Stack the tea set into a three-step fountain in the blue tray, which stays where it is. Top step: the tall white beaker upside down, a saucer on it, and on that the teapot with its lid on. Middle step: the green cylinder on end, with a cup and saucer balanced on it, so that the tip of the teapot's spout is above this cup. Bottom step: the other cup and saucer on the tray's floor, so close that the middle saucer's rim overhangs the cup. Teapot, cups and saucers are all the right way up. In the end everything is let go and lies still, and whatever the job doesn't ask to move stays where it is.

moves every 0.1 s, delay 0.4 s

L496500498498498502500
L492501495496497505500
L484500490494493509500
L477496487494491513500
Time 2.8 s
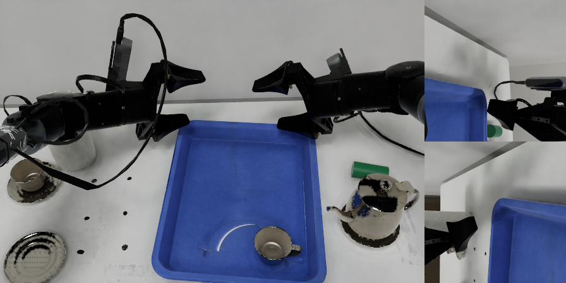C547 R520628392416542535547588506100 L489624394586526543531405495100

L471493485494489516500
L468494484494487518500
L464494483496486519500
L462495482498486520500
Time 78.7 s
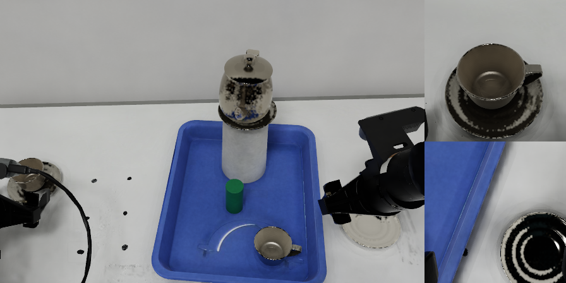C547 R549632346485586548596501529085 L415644361515557581598500482099

R510510504496504499500
R508513505496504500500
R508512505496504500500
R505506505498503500500
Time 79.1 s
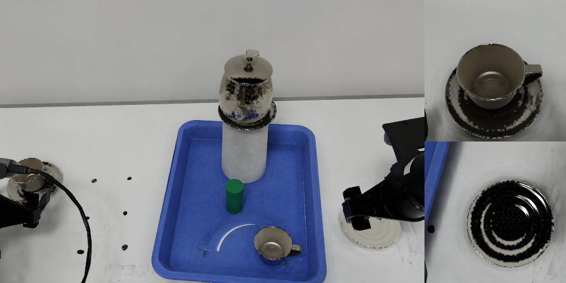C547 R558634343492591540598500521096 L415644361515557581598500482099

R503504505
R501504505
R501506506
R501506508
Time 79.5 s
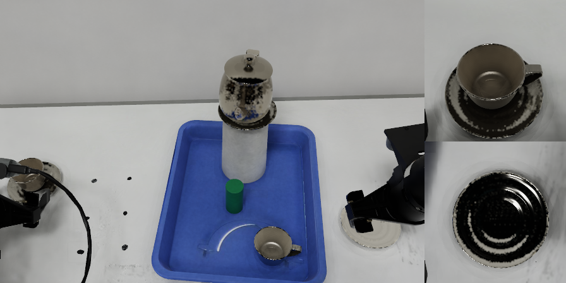C547 R560639343494593535598500517096 L415644361515557581598500482099

R501506508
R501503507
R501500507
R501498506
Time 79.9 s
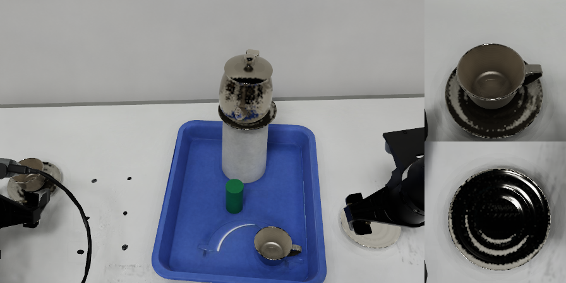C547 R560641343494594534599500517096 L415644361515557581598500482099

R501498505
R501497505
R501497505
R501498505
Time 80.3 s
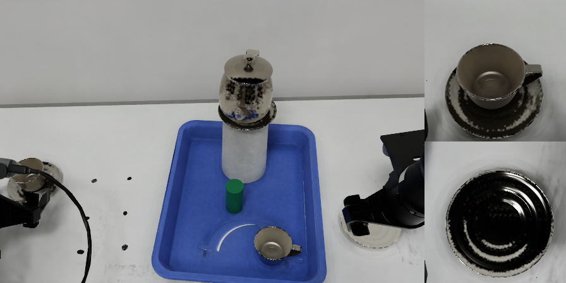C547 R560643344494594534599500517096 L415644361515557581598500482099

R501498503
hold
hold
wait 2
R499508503
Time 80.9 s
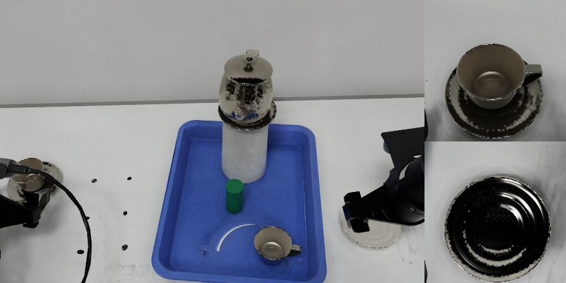C547 R561642345494593535599500516096 L415644361515557581598500482099

R499516506
R499522508
R499524509
R498521508
R498518508
R499513506
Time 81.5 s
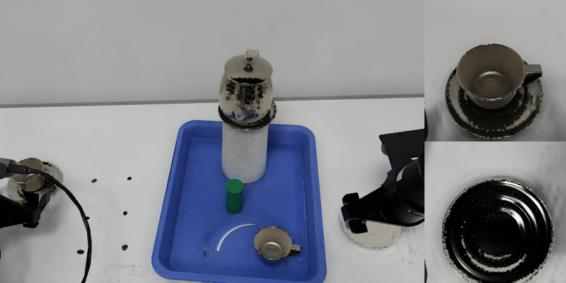C547 R560645346494593535599500516096 L415644361515557581598500482099

R499510505
R499506503
R499503501
hold
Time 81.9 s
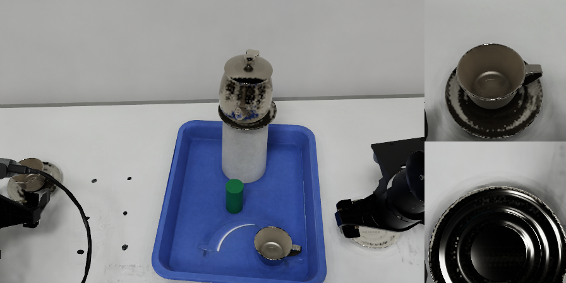C547 R560653349494594535599500516096 L415644361515557581598500482099

hold
hold
hold
R500500500499499500482
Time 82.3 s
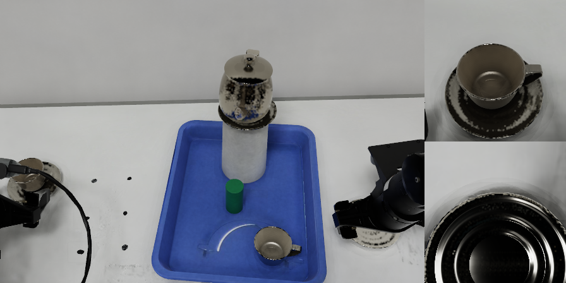C547 R560654349494593535599500516096 L415644361515557581598500482099

R500500500499499500482
R500501499499500500486
R500501498499500500486
R500501498499500500486
R500493498
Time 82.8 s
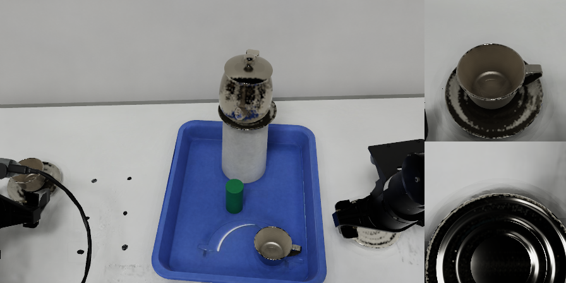C547 R560654350494593535599500516093 L415644361515557581598500482099

R500484498
R500480498
R500477501
R500482502
R500488502
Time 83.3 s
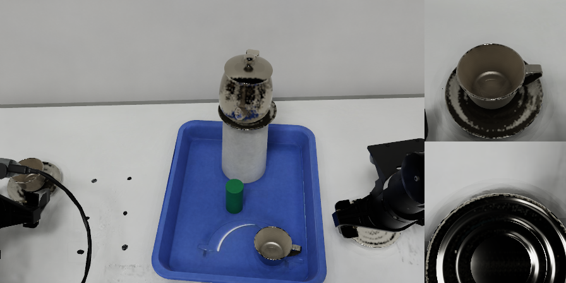C547 R560654349494594534599500517093 L415644361515557581598500482099

R500493502
R500494502
R499494502
R500494503
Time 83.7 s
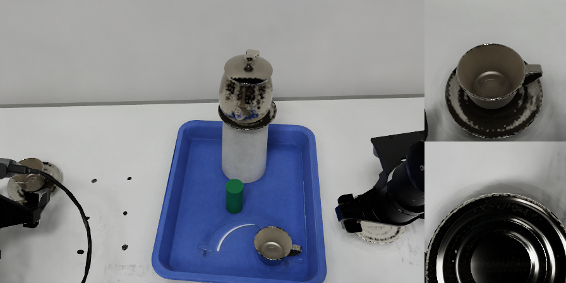C547 R560649349494594533599500517093 L415644361515557581598500482099

R500495502
R500496502
R500498501
hold
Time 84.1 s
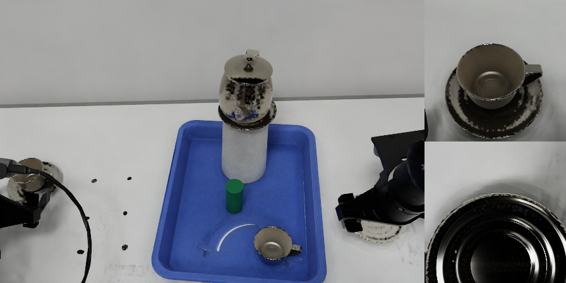C547 R560649349494594533599500517093 L415644361515557581598500482099

hold
hold
R497493497
R495486495
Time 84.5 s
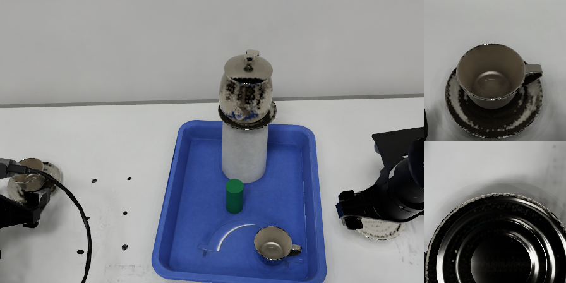C547 R560648349494594534599500517093 L415644361515557581598500482099

R484477491
R474472487
R464475487500497500490
R460480488500496500490
R459486489499495500490
R459490490499495500490
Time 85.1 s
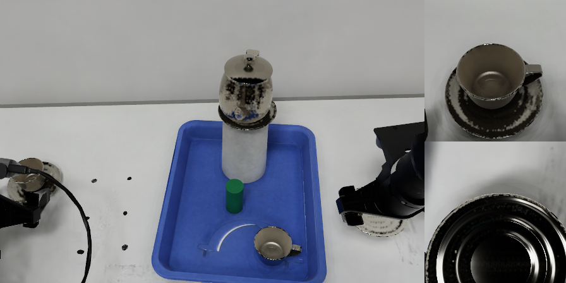C547 R558642348494594535599501516093 L415644361515557581598500482099

R458492490499495499490
R458493491500495499490
R457495491500495499490
R457499491500496499490
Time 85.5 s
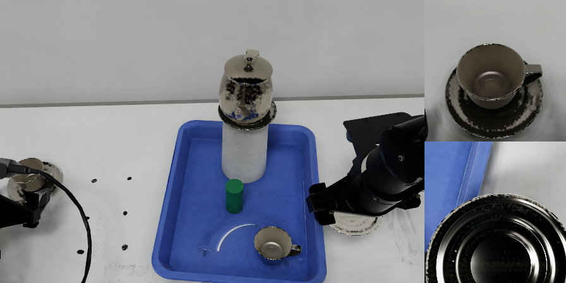C547 R545636344492594534598501521093 L415644361515557581598500482099

R458501491499496499490
R458503491499496499490
R458504492499497499490
R457505492499497499490
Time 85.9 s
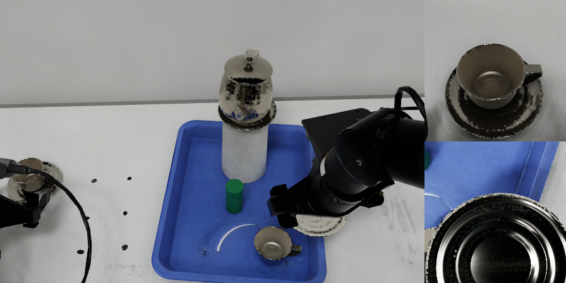C547 R529631341489593534596501528093 L415644361515557581598500482099

R457507493
R459508494499499500490
R463509495
R473509497
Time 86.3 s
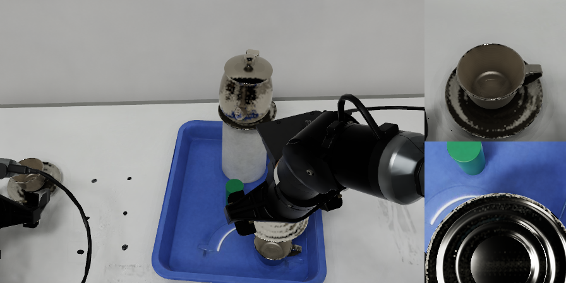C547 R516631339487593534595502531093 L415644361515557581598500482099

R481514499
R486517501
R489518503499500497490
R490517503500499497490
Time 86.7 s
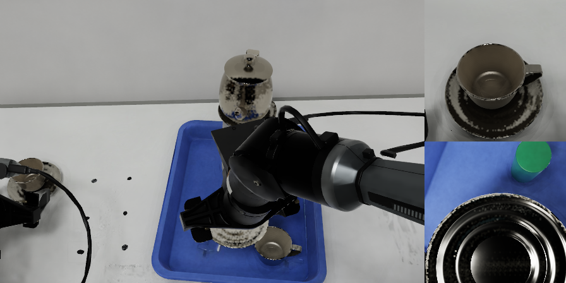C547 R503632338485593533594503533093 L415644361515557581598500482099

R492514502
R495511500
R496510501
R497511502
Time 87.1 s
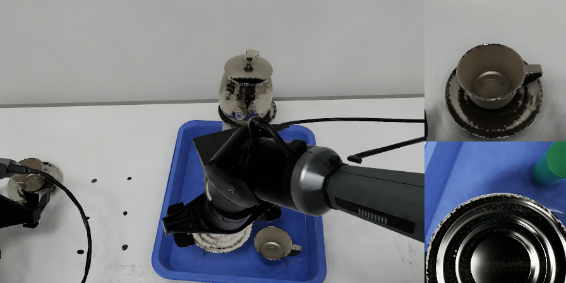C547 R498635338486594533595503533093 L415644361515557581598500482099

R497513502
R497514502
R497511502
R498508502
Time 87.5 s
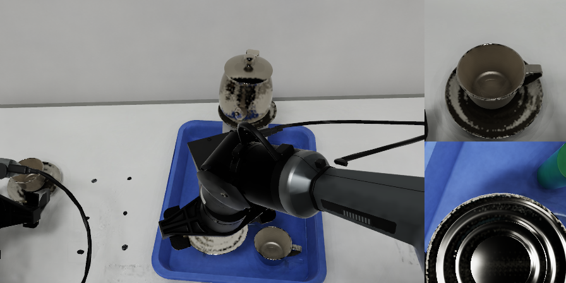C547 R497638339487594532594501533093 L415644361515557581598500482099

R498506501
R498506500
R498506500
R498506500
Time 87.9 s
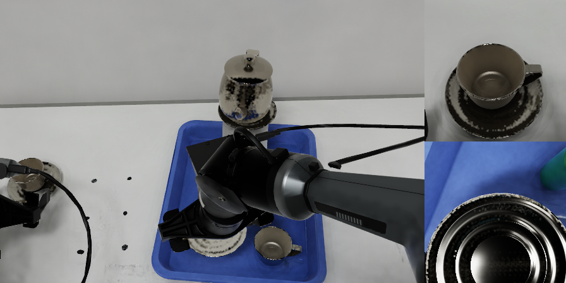C547 R497640339488594532594501533093 L415644361515557581598500482099

R499505500
R500503500
hold
hold
hold
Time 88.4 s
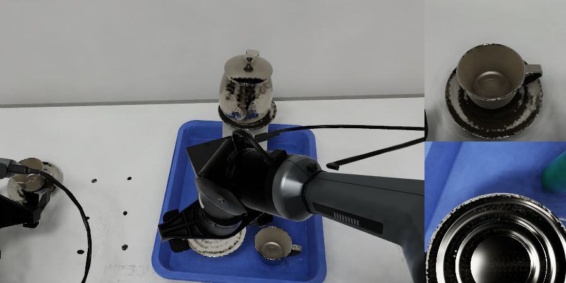C547 R497641340488594533594501533093 L415644361515557581598500482099

R500506502
R499511506
R499516509
R498517511
R498509510
R499507510
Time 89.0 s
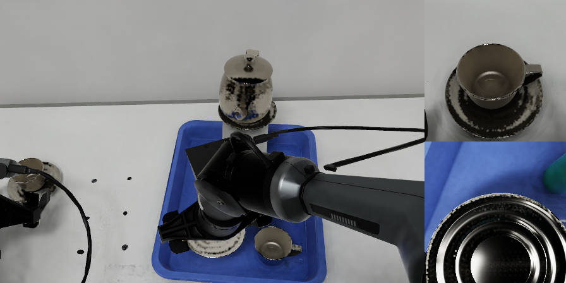C547 R496642340488594533594501533093 L415644361515557581598500482099

R499506510
R499505509
R500506509
R500505508
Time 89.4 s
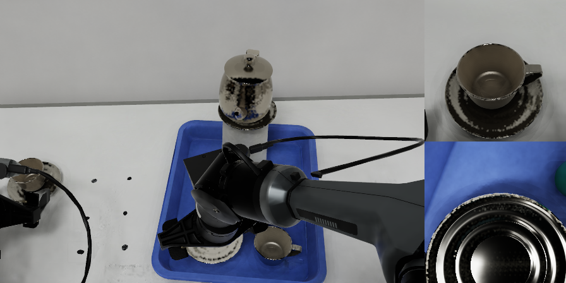C547 R496648341488594532594500534093 L415644361515557581598500482099

R500504508
R500504508
R500504508
R500503507
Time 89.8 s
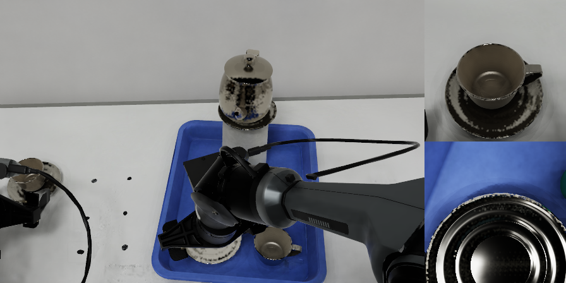C547 R495651342488594532594500534093 L415644361515557581598500482099

R501502507
R502502505
R502502504
R502502504
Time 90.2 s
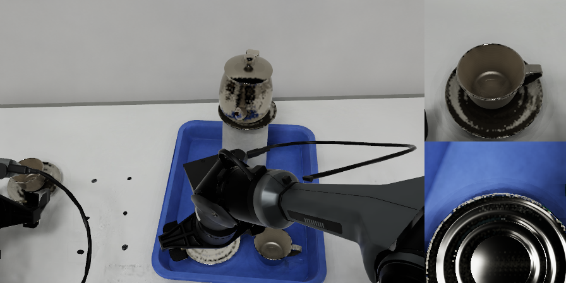C547 R495653343488594532594500534093 L415644361515557581598500482099

R502502503
R503502503499501500514
R503502502499501499508
R502502502499501499506
hold
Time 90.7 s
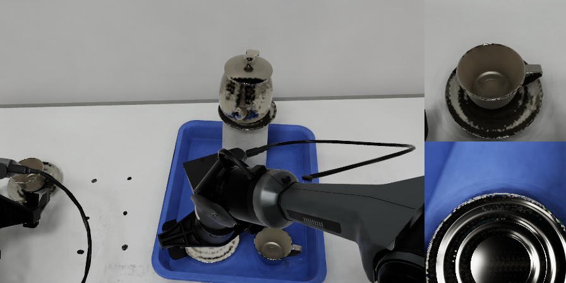C547 R495653344487594533594501534093 L415644361515557581598500482099

R501501498
R502500498
R502501498
R502501498
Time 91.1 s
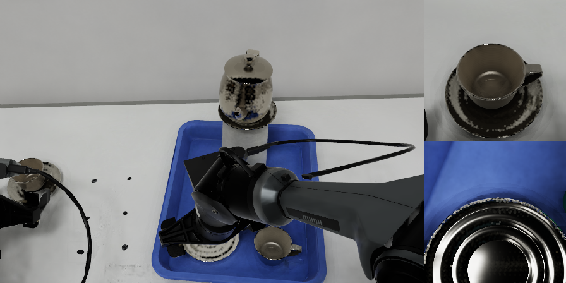C547 R495654345488594533594501533099 L415644361515557581598500482099

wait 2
R500493499500500501500
R500485499
R500478498502499501500
R499473499503498502500
R498472497507493503500
R498474494509489502500
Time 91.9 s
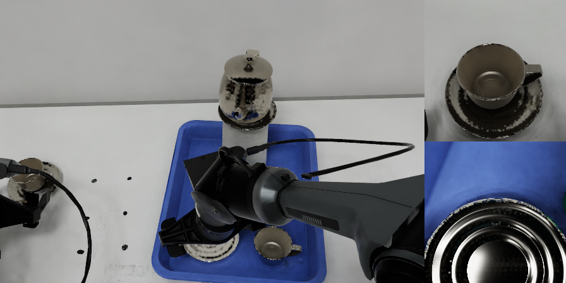C547 R495654345488594533594500534099 L415644361515557581598500482099

R501473490511484502500
R502469489514479502500
R513463484514477501492
R523459480514477500492
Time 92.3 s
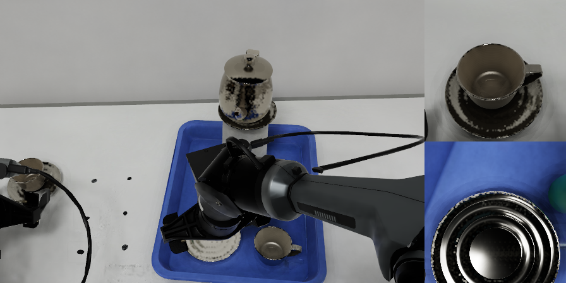C547 R497647343487593534593500536099 L415644361515557581598500482099

R530464481509482500489
R534471486505488500493
R534478488502493501500
R533484489499496502494
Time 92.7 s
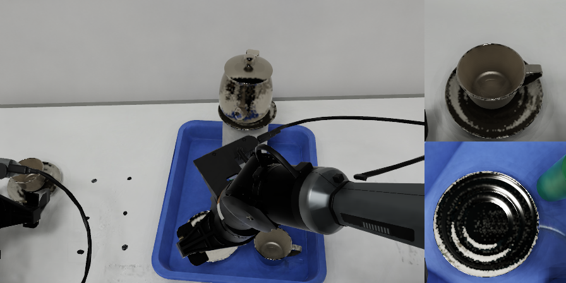C547 R501640338480590539585496552094 L415644361515557581598500482099

R531488491498498502494
R527491493497499503500
R516494495
R508501498499499503500
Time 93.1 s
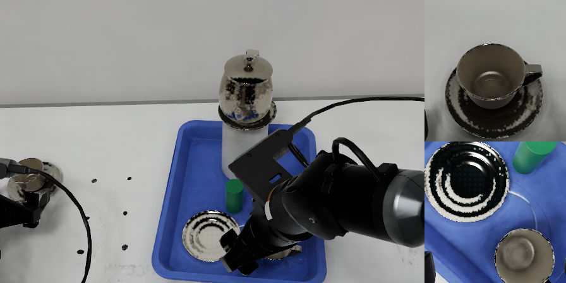C547 R513632333477589539577493563084 L415644361515557581598500482099

R503506501499499503500
R503508503
R501505504501500503500
R499506505
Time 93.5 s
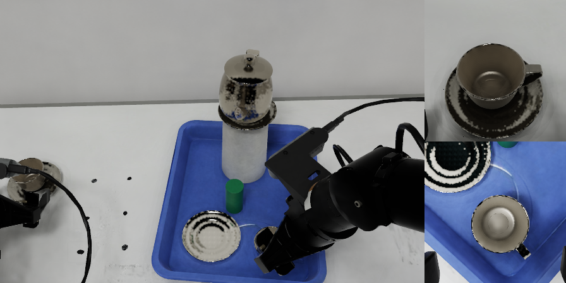C547 R522631330475590534577497563080 L415644361515557581598500482099

R497506505
R496507506
R496507506
R497507506502500500500
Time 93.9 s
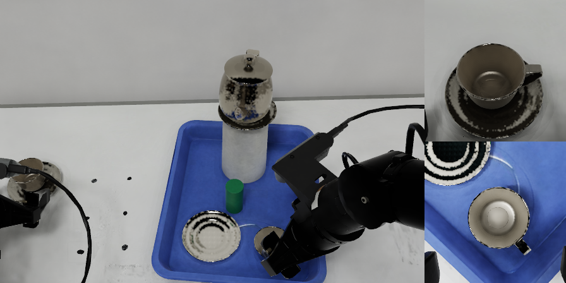C547 R523633330473591532577501564080 L415644361515557581598500482099

R497504505
R497501504
R497498504
R497497505
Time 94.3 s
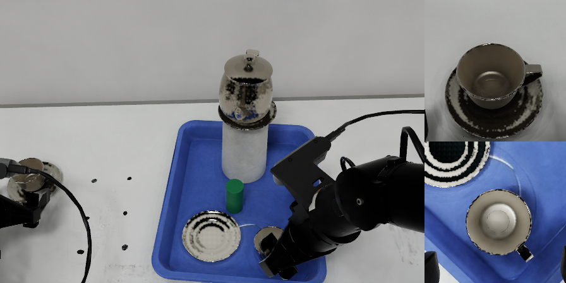C547 R522637331473591532577501564080 L415644361515557581598500482099

R497497504
R497497504
R497498503
R498499502
hold
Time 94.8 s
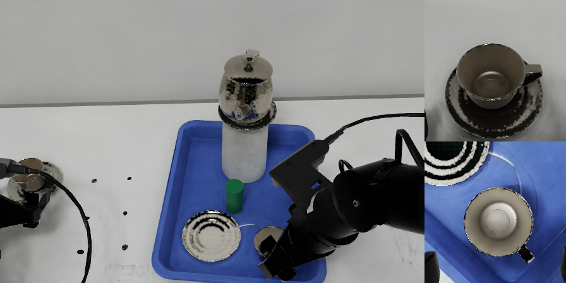C547 R522638331473591531577501564080 L415644361515557581598500482099

hold
hold
hold
R498506502498500499500
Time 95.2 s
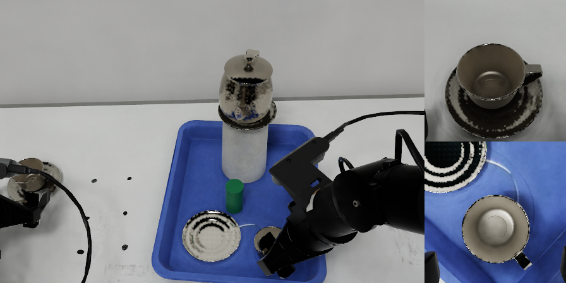C547 R522637332472590533577500563080 L415644361515557581598500482099

R496513505496500497500
R493520508494500496500
R492524508493500495500
R493523507495500496500
R494521506497500498500
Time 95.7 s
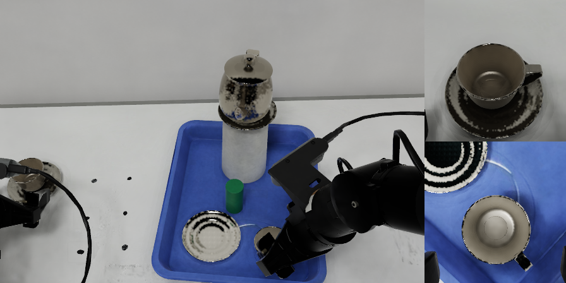C547 R522638332473591533577500563080 L415644361515557581598500482099

R495515505
R496510505
R496503505
R496499504
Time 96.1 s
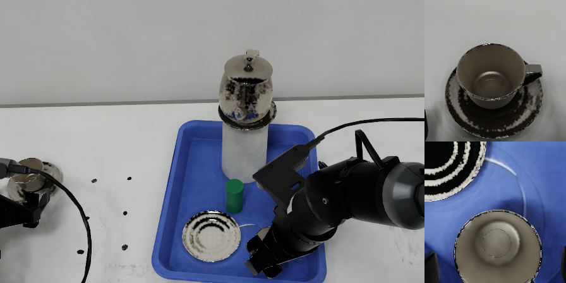C547 R520646335477594527577500563080 L415644361515557581598500482099

R497498504
R497498503
R497498503501500501462
R498498503501500501462
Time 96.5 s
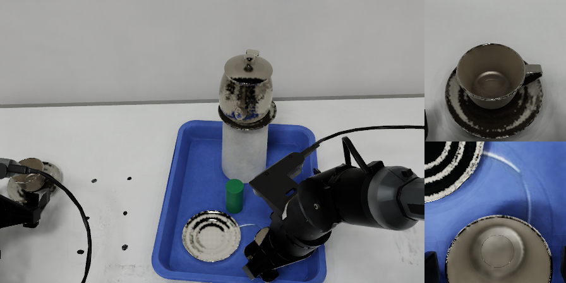C547 R519650335478594526578500563080 L415644361515557581598500482099

R498498502501500500476
R499498501500500500488
R499499501500500500488
R500499500500500500488
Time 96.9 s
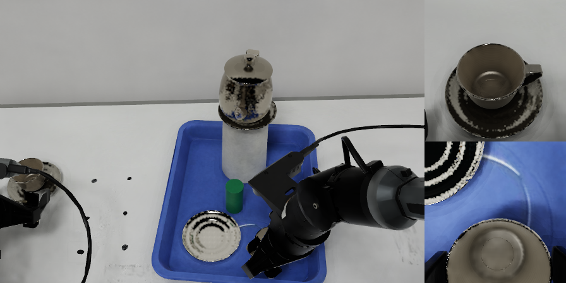C547 R519650336478594527578500563055 L415644361515557581598500482099

R501492499
R501484499
R501479499
R501476500
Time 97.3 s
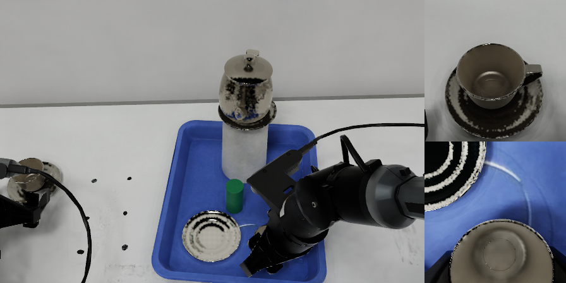C547 R518650336477594527577500563054 L415644361515557581598500482099

R501482500
R501489500
R501494499
R501495499
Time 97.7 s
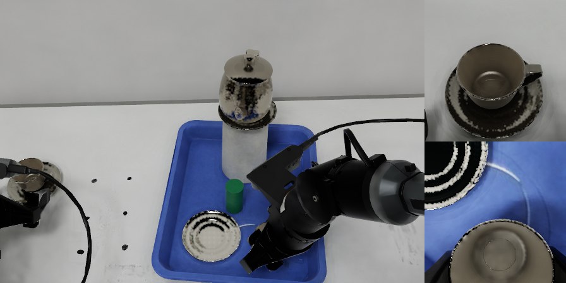C547 R518646336477594526578501563054 L415644361515557581598500482099

R501495500
R501495500
R501496500
R500498500
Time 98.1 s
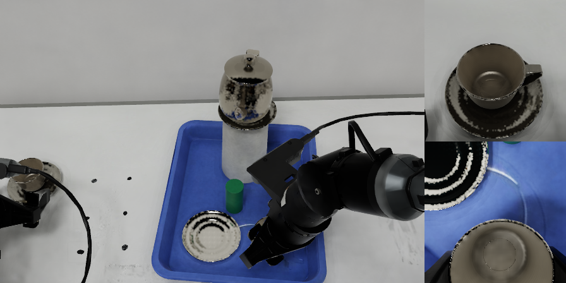C547 R518644336478594526578501563054 L415644361515557581598500482099

hold
hold
hold
R498498501500502500490
R496495502500503500490
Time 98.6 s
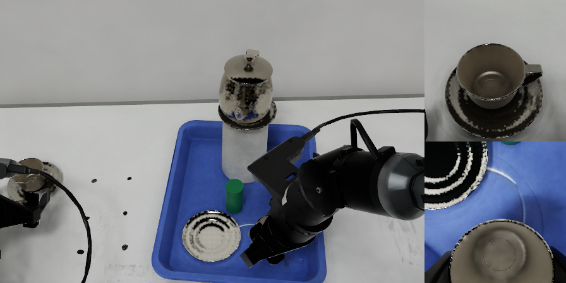C547 R518643336478594527577500563054 L415644361515557581598500482099

R491492503500507500490
R488491504500510500490
R485491503500514500490
R483493503499517500490
R482497501498519500490
R482500501498521500490
